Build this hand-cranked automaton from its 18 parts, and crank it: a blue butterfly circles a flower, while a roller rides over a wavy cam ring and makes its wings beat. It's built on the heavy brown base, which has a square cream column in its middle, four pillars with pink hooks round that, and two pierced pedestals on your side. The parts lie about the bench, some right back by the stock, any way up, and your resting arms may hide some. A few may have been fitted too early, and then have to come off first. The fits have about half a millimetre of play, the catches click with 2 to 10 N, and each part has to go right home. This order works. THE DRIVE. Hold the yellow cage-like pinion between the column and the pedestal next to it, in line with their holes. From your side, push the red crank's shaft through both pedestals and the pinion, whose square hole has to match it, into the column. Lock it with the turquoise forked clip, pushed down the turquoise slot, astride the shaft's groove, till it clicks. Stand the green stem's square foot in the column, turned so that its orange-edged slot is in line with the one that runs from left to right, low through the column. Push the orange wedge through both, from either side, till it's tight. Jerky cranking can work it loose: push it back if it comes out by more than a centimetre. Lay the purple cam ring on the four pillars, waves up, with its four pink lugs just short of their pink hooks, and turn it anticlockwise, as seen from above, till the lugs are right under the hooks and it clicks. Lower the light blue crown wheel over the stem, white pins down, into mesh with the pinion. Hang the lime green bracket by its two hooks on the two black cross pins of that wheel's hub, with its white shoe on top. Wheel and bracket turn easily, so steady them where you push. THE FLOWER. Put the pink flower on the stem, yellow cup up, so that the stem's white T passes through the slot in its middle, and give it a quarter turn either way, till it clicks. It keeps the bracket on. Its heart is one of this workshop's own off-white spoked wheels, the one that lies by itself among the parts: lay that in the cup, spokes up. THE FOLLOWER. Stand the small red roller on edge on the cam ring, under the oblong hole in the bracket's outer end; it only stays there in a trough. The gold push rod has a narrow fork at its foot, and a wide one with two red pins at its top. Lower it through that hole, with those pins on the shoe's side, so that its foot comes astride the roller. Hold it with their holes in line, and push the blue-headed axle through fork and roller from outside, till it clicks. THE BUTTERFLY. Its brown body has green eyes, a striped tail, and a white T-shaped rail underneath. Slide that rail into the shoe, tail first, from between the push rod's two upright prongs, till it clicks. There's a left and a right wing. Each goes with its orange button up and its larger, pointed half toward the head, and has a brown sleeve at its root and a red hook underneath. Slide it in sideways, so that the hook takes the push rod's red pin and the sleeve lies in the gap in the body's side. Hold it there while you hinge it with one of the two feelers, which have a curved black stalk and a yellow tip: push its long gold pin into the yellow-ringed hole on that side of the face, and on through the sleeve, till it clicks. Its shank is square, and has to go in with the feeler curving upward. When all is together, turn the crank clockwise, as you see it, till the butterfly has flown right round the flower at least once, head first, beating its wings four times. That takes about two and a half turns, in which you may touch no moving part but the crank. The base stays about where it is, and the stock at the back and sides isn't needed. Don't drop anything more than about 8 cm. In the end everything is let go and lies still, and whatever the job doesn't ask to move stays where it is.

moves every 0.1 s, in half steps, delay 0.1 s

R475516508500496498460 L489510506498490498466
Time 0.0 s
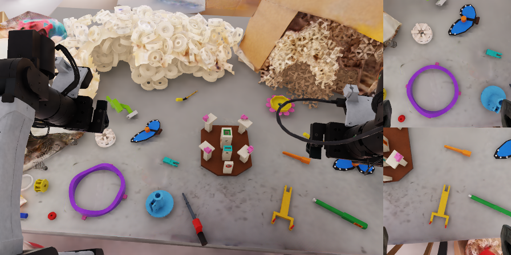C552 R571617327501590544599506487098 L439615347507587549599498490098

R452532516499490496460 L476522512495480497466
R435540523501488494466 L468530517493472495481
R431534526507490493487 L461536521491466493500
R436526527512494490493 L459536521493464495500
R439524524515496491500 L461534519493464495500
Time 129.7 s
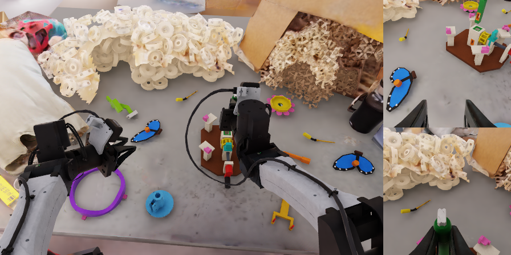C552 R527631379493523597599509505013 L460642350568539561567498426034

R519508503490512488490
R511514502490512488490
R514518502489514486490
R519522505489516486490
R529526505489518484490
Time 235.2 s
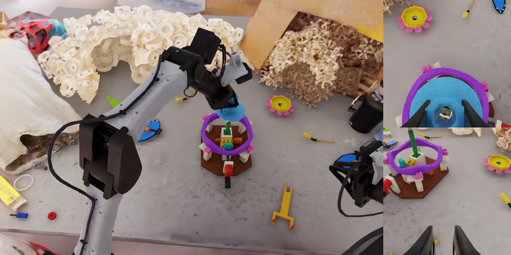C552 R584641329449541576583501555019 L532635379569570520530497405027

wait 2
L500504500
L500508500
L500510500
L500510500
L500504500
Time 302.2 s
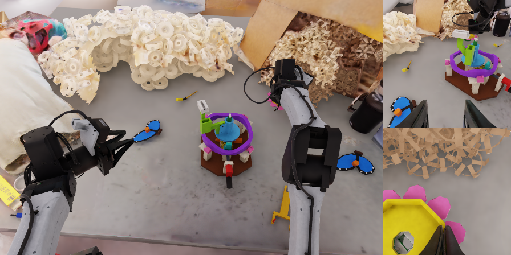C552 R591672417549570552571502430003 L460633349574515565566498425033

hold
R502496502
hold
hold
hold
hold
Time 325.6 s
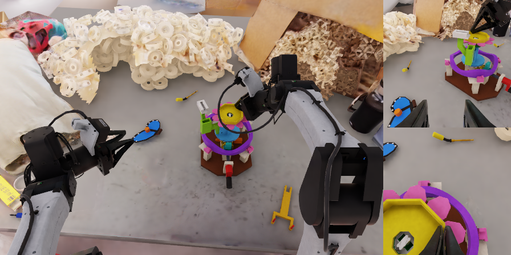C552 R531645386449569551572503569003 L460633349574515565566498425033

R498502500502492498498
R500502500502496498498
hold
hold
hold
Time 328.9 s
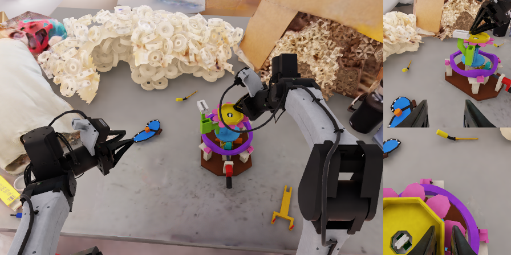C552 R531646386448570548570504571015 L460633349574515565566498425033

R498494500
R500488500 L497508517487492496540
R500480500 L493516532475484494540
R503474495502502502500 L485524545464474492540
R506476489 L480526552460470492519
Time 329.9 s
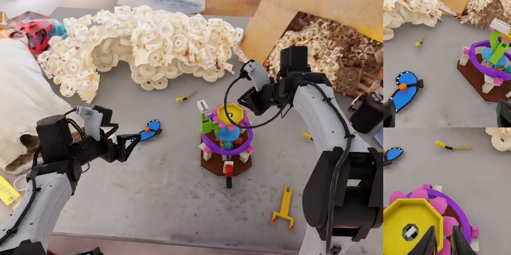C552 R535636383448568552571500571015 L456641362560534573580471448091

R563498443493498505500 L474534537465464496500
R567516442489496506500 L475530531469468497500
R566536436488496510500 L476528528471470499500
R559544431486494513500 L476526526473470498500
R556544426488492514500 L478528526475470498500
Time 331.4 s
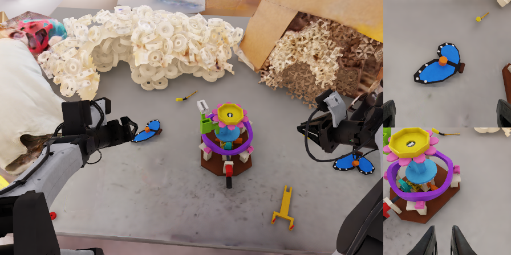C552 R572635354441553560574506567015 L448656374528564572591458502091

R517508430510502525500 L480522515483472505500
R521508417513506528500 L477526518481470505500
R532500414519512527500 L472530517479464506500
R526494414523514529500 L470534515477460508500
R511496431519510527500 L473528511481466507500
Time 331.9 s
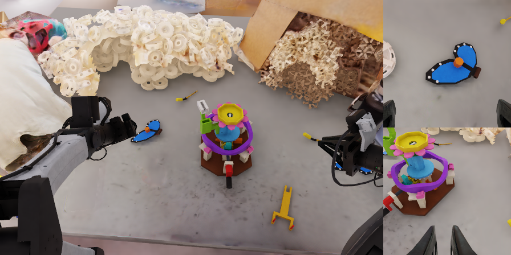C552 R581634341442540571578504562015 L445661377516572568590461520091

R511492433523514527500 L469530511482462511500
R513488431527518526500 L467532510480456513500
R503494445518514525500 L467534512481452517500
R494496466510508521500 L463534510481452517500
R482500489503500518500 L462530504483454519500
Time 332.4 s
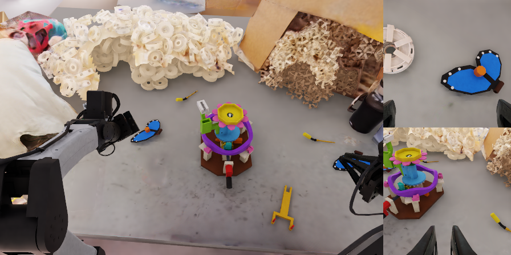C552 R587631330449524582585498553015 L442667380498579561585470543091

R479508493497498519500 L464522502487460518500
R481510493495498519500 L469518499489464518500
R483512493495498519500 L471516499491466518500
R485512494495498517500 L471516499491468518500
R489512498494498513500 L471516499493470517500
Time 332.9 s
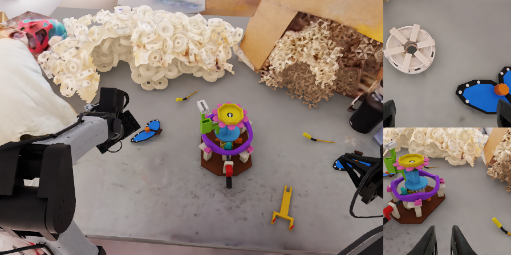C552 R585631329447521582584501554015 L438671381480582554578479560091

R496510501495500509500 L473514496493470519500
R500508502497500505500 L473512496493472519500
R502506502 L475510496495472521500
R502502502 L475510496495472521500
L475508496496472523500
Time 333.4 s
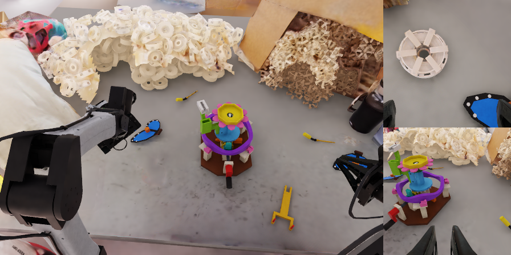C552 R584632329446520582584505554015 L436673382467581549570486570091

L477506496496472523500
L477506496498474525500
L474504492498474525500
L474504492498474525500
L477502494498474527500
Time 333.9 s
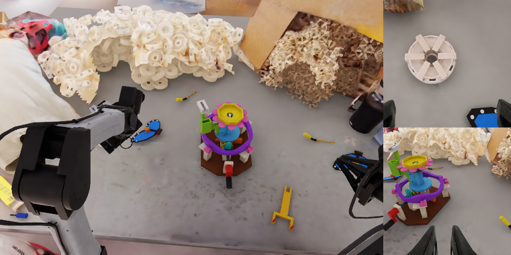C552 R584632329446520582584505554015 L434674383454577545562491578091

L469506497500476526500
L465512498500478524500
L463512496498480523500
L467512499499486516500
L470508503498490514500
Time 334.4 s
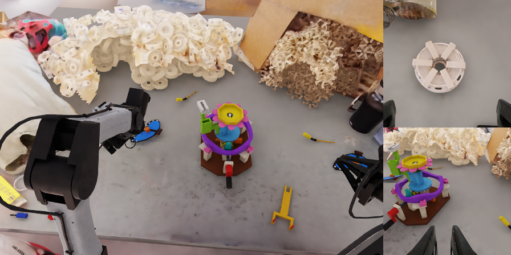C552 R584632329446520582584505554015 L432676384444572541555496583091

L472510501498492512500
L470514503498494511500
L468514503498494511500
L470512503498494511500
L475512498496496511500
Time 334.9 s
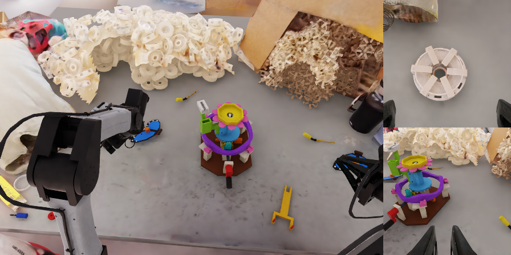C552 R584632329446520582584505554015 L430677385443572541554495584091

L479510495496496511500
L481508493496496511500
L481508493494496511500
L480508491494496511500
L480508489494496511500
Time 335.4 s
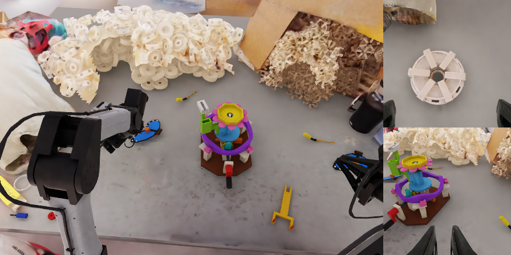C552 R584632329446520582584505554015 L430677386443571541554494584091

L482506491493498509500
L487502492495498507500
L493504493
L497504494
L501504496
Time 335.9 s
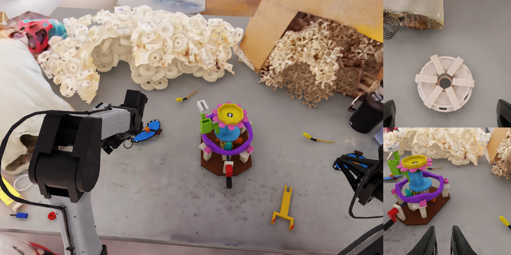C552 R584632329446520582584505554015 L427678385439569539552498585091

hold
hold
hold
hold
hold
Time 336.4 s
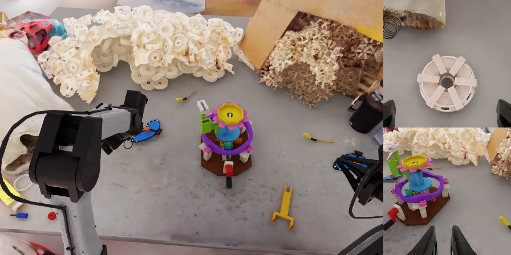C552 R584632329446520582584505554015 L427678385439569538552499585091

L498504502
L495508505
L491512508
L489514508
L488514512
L488514514
L488514514
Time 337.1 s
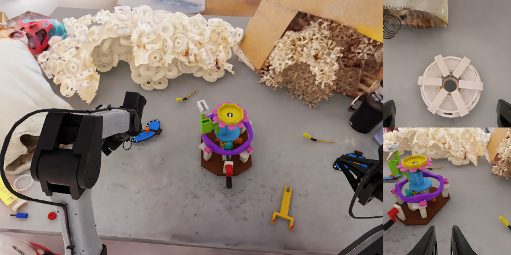C552 R584632329446520582584505554015 L425681385438569537552501585091

L489514516
L490514516
L490516514
L492516513505500495500
L492514515505500495500
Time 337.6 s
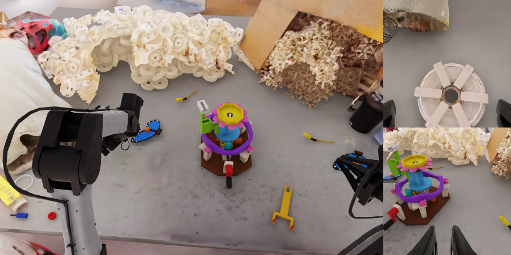C552 R584632329446520582584505554015 L423683387438569537552501586091

L496512513503502495500
L496514513
L494514513503502495500
L496512513505502495500
L498508511505502495500
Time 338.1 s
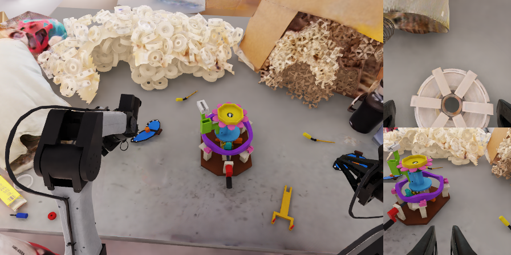C552 R584632329446520582584505554015 L421686388437569537551501586091

L502504510505502495500
L503504508503502495500
L503504506503502493500
L503506506501502494500
L503504504
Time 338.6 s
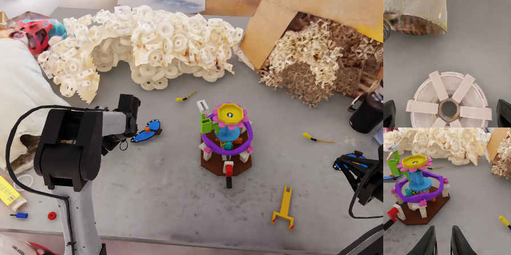C552 R584632329446520582584505554015 L421686389438569538552500585091

hold
L502502502502500498460
L500500500502500500460
L500500500500500500460
L500500498500500500460
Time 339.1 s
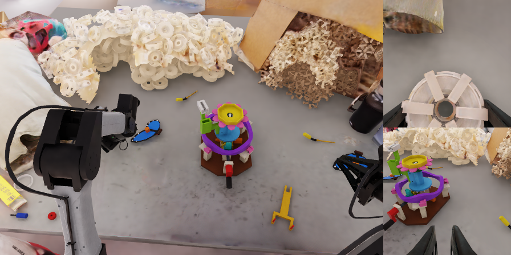C552 R584632329446520582584505554015 L421686389440570539552498585064

L500500498500498500460
L500500498500498500460
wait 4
L500482498
L500464498
L505442507500502500490
L511420516
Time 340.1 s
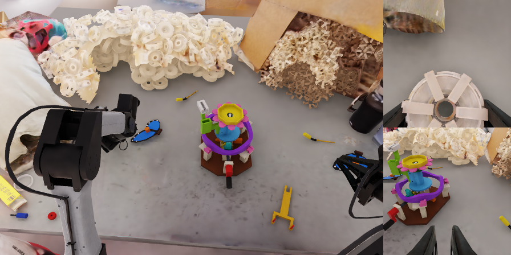C552 R584632329446520582584505554015 L421686388439571536552501585064

L527396550508510499490
L544376580512514498490
L558370590512520498490
L571380587506526499490
L582406567498530500490
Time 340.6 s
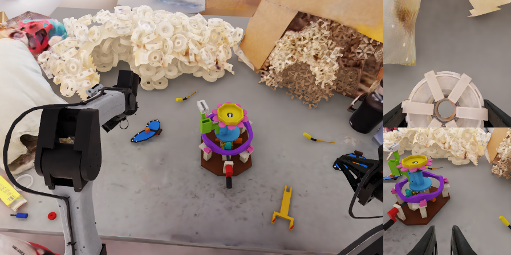C552 R584632329446520582584505554015 L427664403443567546557492582064

L586426555490532502490
L594428541488536502490
L599420536492538501490
L605416523494540501490
L610418516494542501490
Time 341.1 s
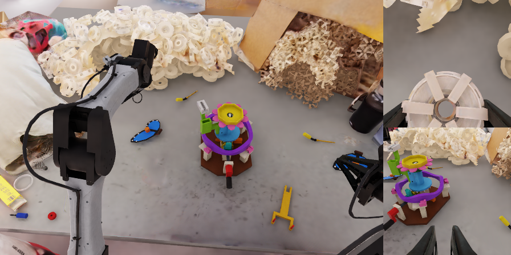C552 R584632329446520582584505554015 L445647415453568557572492569064

L616426505494544503490
L621432498494546503490
L613446487493544505490
L605452484495542505490
L592460483495538505490
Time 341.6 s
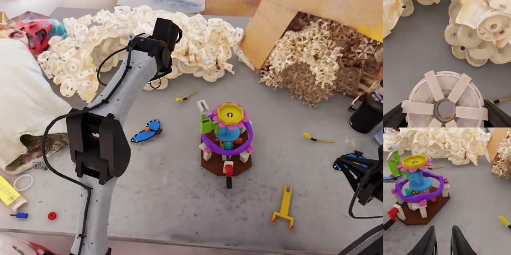C552 R584632329446520582584505554015 L467634415469568566587492549064

L588464481496536503490
L592464479498536502490
L593466476500538502490
L597468474500538502490
L597468472502540502490
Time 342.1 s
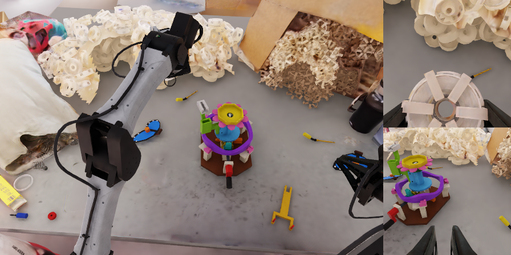C552 R584632329446520582584505554015 L484630410481570569595495530064

L594462470504538501490
L596468468504538501490
L595464464506540499490
L595462462508538497490
L592464458508540497490
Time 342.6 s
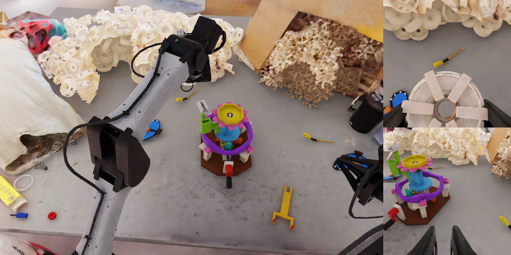C552 R584632329446520582584505554015 L501630404495572570600498509064

L592460454512540496490
L589450453513538494490
L589446451517538491490
L589444449518538489490
L582454448516536489490
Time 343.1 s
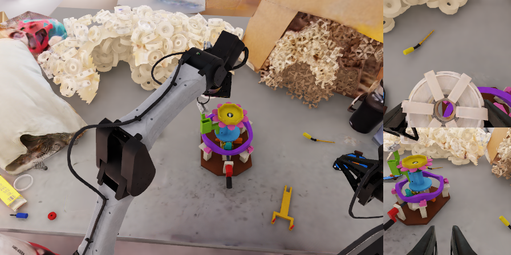C552 R584632329446520582584505554015 L516636394507574566599502488064

L573458453516534487490
L566460459516530487490
L546454474516522485490
L541452479516518485490
L535452480516516485490
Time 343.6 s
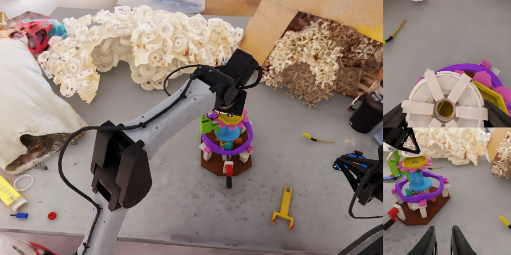C552 R584632329446520582584505554015 L525641385516575564596503473064

L531452481516516485490
L531452481516514485490
L528456483514514486490
L526460486512512488490
L524462484510512488490
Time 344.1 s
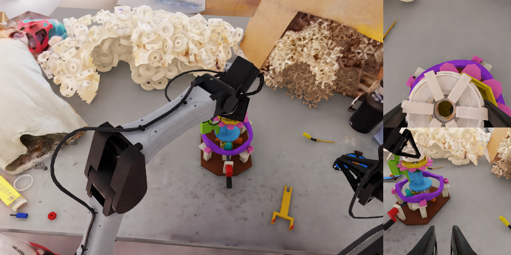C552 R584632329446520582584505554015 L527642383519573565595502469064

L524466484509512490490
L522472484509510490490
L520476487507510491490
L520480487507510493490
L520480487505510493490
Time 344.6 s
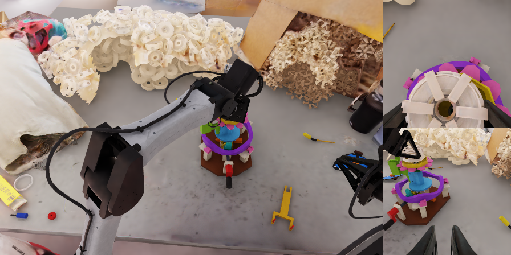C552 R584632329446520582584505554015 L528643383521572566595501469064

L518478485505510493490
L518480485503508493490
L518478485503508493490
L518478485503508495490
L518478485503508495490
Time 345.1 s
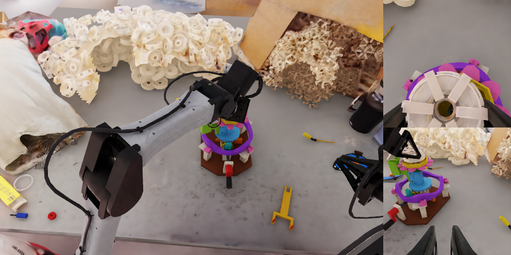C552 R584632329446520582584505554015 L528643383522571567595501468064

L516480487503508495490
L509480492503506495490
L504480497503502495490
L499478504505500495490
L497478507506498497490
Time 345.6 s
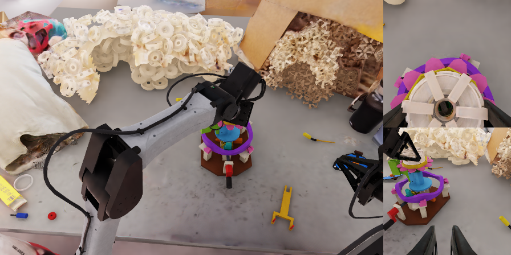C552 R584632329446520582584505554015 L530642380525572565593499464064

L499482506
L499488508
L499494508
L499494508
L501494508
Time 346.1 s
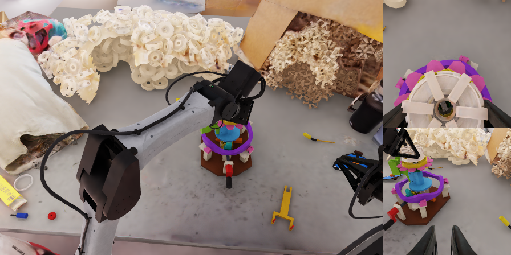C552 R584632329446520582584505554015 L530641380526571566593499464064

L501494506
L501496506
hold
L500504502
L500506500
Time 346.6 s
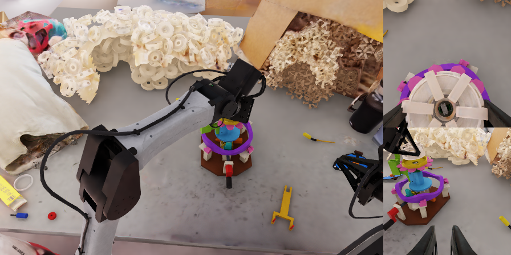C552 R584632329446520582584505554015 L531639381526569567594499465064

L500506500
L500506500
L500508500
L500508500
L496508501
L492508503
L494510501
L496514501
L496518499
L494522499
L493522497
L494516499
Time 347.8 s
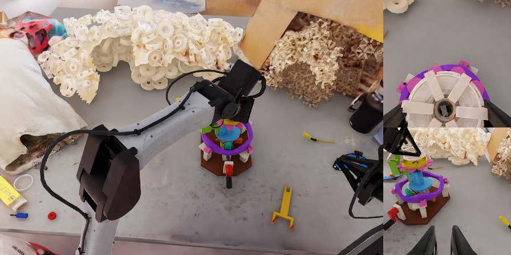C552 R584632329446520582584505554015 L531640381526569567594499465064

L494512499
L494512499
L493512497
L493514497
L493510497
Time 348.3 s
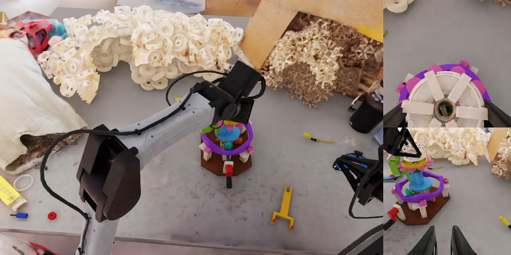C552 R584632329446520582584505554015 L531641381526569567593500465064

L496504499
hold
L500496500
L500494498
L500494498
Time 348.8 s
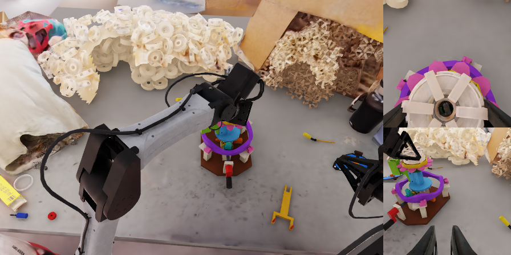C552 R584632329446520582584505554015 L530643381525570567594500465064

L500494498
L500494500
L500494500
L500494500
L500494500
L500494500
hold
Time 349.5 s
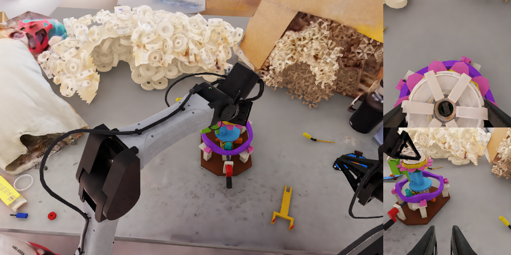C552 R584632329446520582584505554015 L530642381526570567593499464064

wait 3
L504500497
L507502495
L507504495
L505504495
L505508495
L503510495
L503514495
L503516495
L505512495
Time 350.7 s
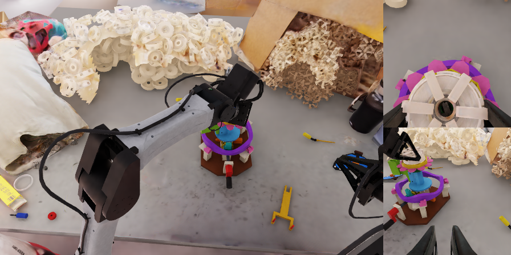C552 R584632329446520582584505554015 L530643380526570566593499464064

L505506495
L505502495
L503502495
L503502495
L503502495
L504504497
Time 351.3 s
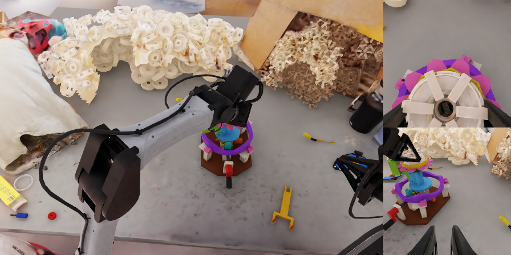C552 R584632329446520582584505554015 L530644380526570567593499464064

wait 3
L500506500
L500508500
L500506500
hold
L500502500500500500518
L502502500500500500518
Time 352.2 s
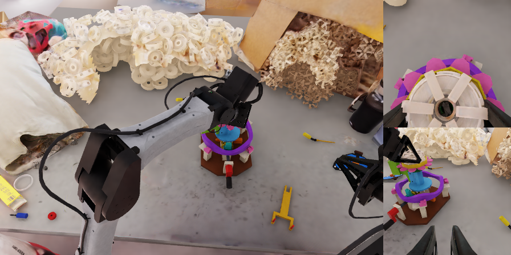C552 R584632329446520582584505554015 L530645381526570567594500465065

L500502500500500500516
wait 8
L500494498
L500490498
L499480494
L498472488
L491454471
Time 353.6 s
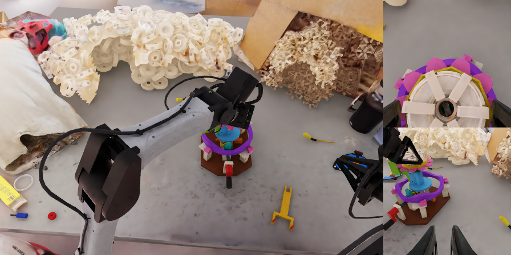C552 R584632329446520582584505554015 L530645380525570567594500465080

L485436460
L464420466500498500500
L444416479497494505500
L423434503494492511500
L412454519491490518500
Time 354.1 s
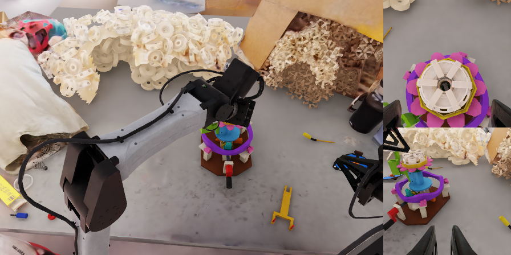C552 R584632329446520582584505554015 L526630374527569567593499464080

L399476529488488522500
L397488525484490525467
L400496521484494525467
L401506517480496528482
L401516513478496528500
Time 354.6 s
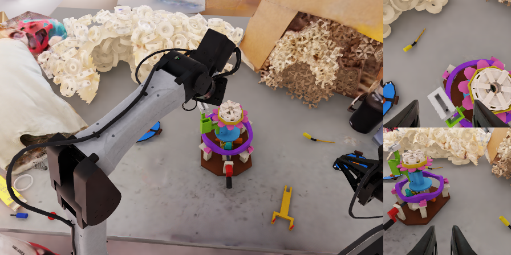C552 R584632329446520582584505554015 L507623381514573567596506474048

L404516510478496524500
L406524508476496524500
L405530504473498523500
L407530503473498521500
L407532501471498521500
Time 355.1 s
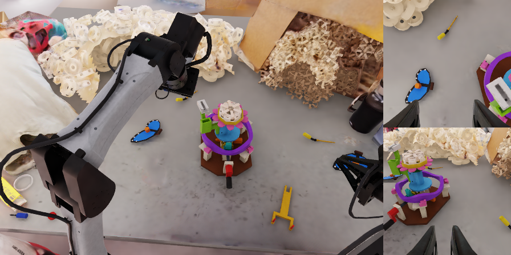C552 R584632329446520582584505554015 L487621383502579562597514480048

L408534497471498519500
L408534493471498519500
L409540491468498517500
L409538487468498515500
L410536485470498513500
